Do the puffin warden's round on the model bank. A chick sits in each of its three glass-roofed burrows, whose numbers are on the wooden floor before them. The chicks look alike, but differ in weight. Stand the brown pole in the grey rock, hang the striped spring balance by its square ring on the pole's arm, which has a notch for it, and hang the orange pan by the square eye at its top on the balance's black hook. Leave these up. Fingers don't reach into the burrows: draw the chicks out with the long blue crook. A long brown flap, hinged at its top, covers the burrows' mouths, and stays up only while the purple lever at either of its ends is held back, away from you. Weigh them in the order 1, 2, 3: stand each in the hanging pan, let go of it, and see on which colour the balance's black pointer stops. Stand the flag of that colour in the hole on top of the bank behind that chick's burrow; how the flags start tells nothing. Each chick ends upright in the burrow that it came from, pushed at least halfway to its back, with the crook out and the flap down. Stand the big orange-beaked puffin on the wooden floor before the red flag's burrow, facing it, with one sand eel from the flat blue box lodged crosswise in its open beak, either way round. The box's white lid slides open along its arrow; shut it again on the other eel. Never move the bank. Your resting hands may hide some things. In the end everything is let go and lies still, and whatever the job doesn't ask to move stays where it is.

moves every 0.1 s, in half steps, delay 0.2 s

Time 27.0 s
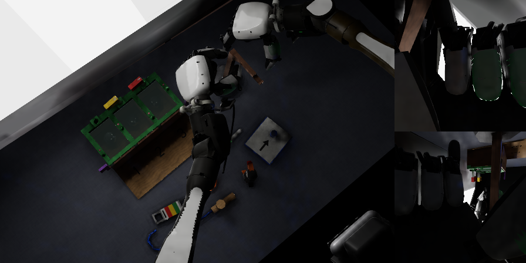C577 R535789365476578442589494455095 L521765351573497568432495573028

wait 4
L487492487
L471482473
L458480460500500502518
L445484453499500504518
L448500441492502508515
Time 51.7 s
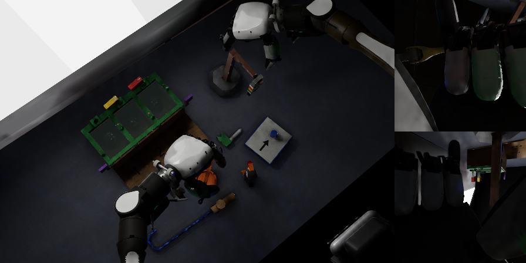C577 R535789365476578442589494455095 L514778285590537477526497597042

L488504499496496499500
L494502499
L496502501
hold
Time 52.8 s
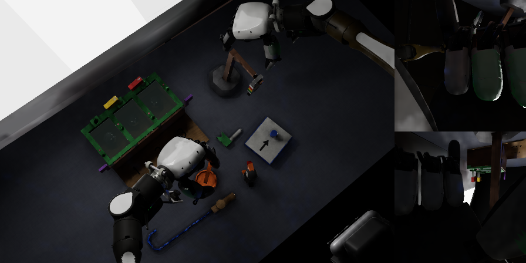C577 R535789365476578442589494455095 L511780285592534479523500597042

L495520503
L495520503
L496518501
L496516501
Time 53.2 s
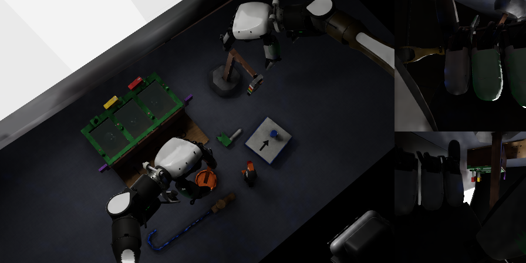C577 R535789365476578442589494455095 L509784285592534479523500597042

L496516501
L496516501
L498514502
L500508502
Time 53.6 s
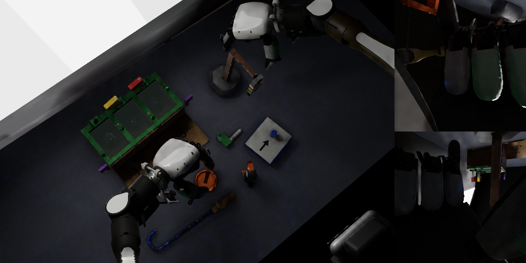C577 R535789365476578442589494455095 L508787285592534478523500597042

hold
hold
hold
L500500500500500500460
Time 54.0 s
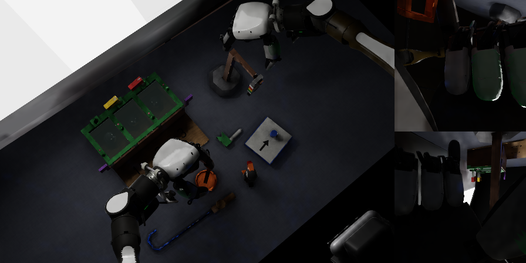C577 R535789365476578442589494455095 L508788286592534478523500597042

L500500500500500500460
L500500500500500500469
L498502498500500500478
L498500500500500500478
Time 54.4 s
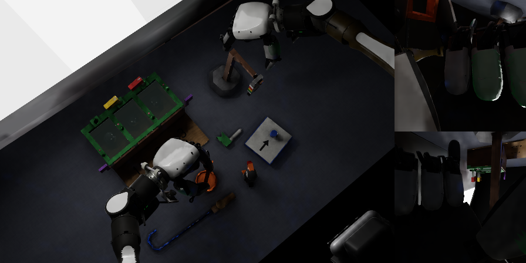C577 R535789365476578442589494455095 L509788286592534478523499597025

L498502500500500500478
hold
hold
hold
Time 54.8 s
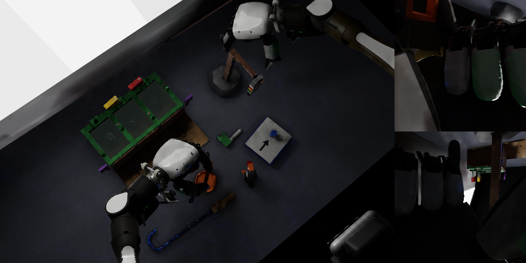C577 R535789365476578442589494455095 L509788285592533478523499597025

hold
L500482500
L498464500
L499452504498496502490
L498448508498492502490
L501466515493482505490
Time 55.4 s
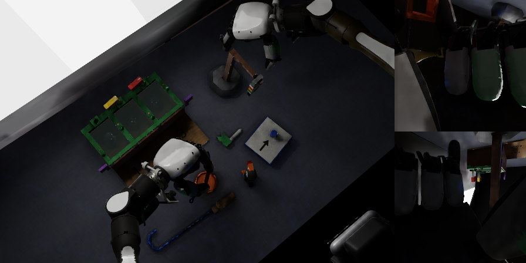C577 R535789365476578442589494455095 L509784285592533477523502597025

L503482521487476505490
L509494525484470507490
L512498527484468507490
L518492531487466505490
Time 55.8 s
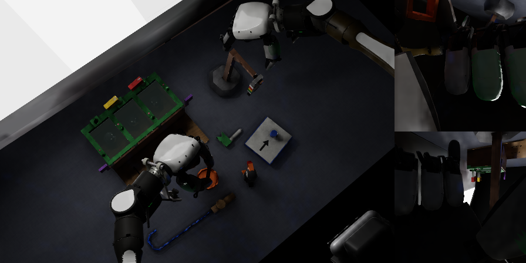C577 R535789365476578442589494455095 L510781289593535488508511599025

L518488537490466508490
L526478547495464505490
L529474554501464506490
L533476555505464503490
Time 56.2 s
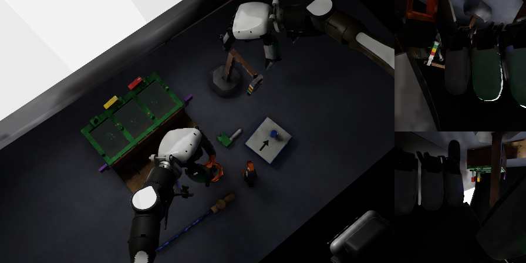C577 R535789365476578442589494455095 L513780296592539508484520597025

L533484555507464504490
L534492559513468505490
L535496561517470506490
L536496568517468506490
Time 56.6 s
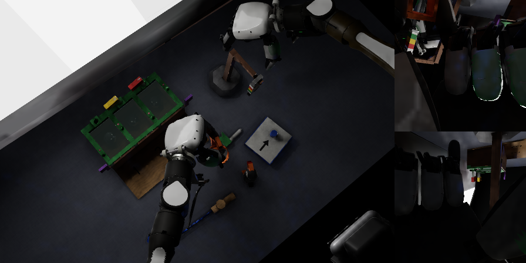C577 R535789365476578442589494455095 L516777307585540534458515589025

L536496568518470504490
L533496544512484501490
L530496538510486500490
L526494541512484501490
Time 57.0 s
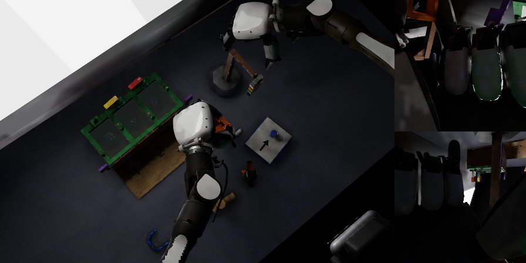C577 R535789365476578442589494455095 L520776318575538553441504581025

L515494534510486502490
L523496526506492499490
L523494524504494499490
L519494523504496499490
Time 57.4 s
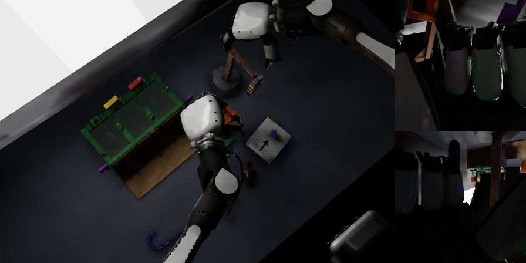C577 R535789365476578442589494455095 L523776324570536562434499575025

L520492521
L517494516
L515494516
L512496511
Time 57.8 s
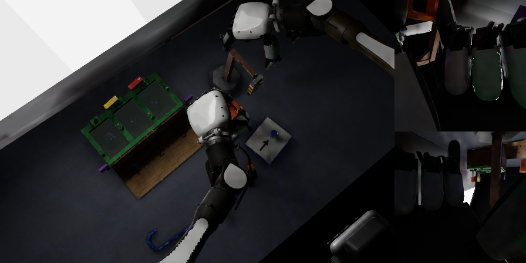C577 R535789365476578442589494455095 L526776327569535564433498574025

L512496511
L511496513
L510494510
L507494506
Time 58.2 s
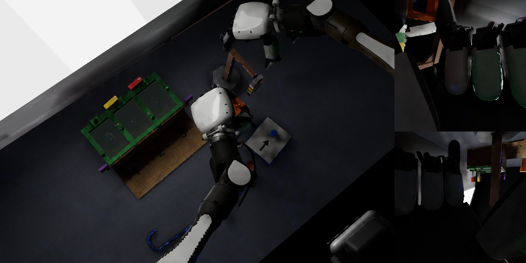C577 R535789365476578442589494455095 L528776329569535564433498574025

L503494503
L500496502
L500496502
L500496502
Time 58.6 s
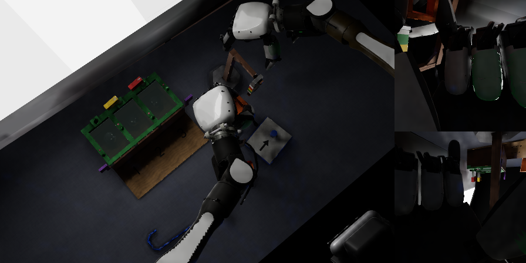C577 R535789365476578442589494455095 L529776329569535564433498574025

L500496502
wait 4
L504500501506500501490
L506502499510500502490
L507508497509500504490
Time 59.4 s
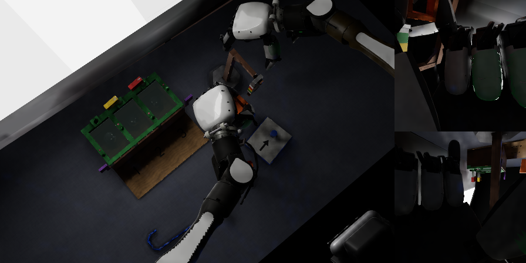C577 R535789365476578442589494455095 L529775330569533565432497574025

L507514497507500504490
L509510498505502503490
L509508498503502503490
L504506499
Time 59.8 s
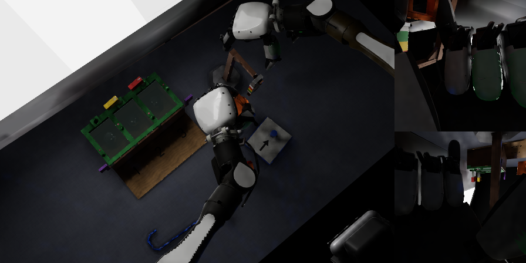C577 R535789365476578442589494455095 L529775330568531567433490573025

hold
L507502504
L512500509
L517500514
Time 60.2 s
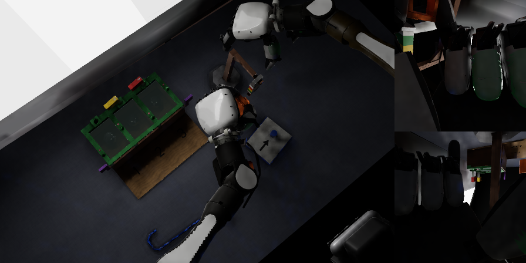C577 R535789365476578442589494455095 L530776330568531567433489573025

L519498515
L519498515
L519500515
L517500514
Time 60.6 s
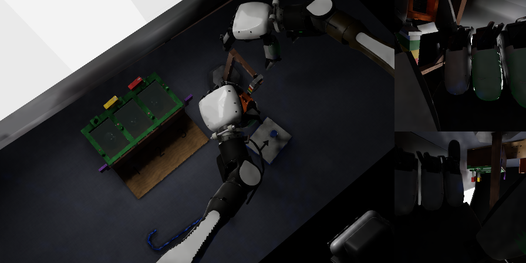C577 R535789365476578442589494455095 L532776332568531567433489573025

L515500514
L510500509
L505500503
L502504500
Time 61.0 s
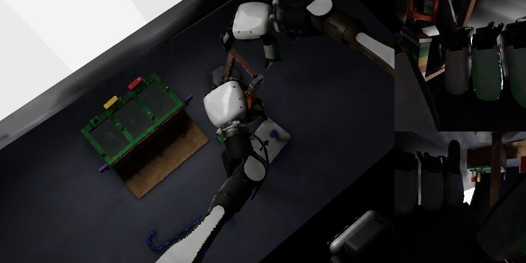C577 R535789365476578442589494455095 L535776335568531566433489573025

L502510500
L502514498
L502516498
L502512498
